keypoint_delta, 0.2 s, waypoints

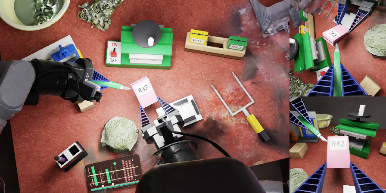R 15 1038 225, -44 23 87, 89 -3 46, 54. L -109 984 270, 72 68 9, -31 44 -85, 16. Camera 1120, 0 97 23, 100 0 0

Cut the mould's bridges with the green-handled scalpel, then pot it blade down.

R500500500536498519465501482 L493496502505493513495507487
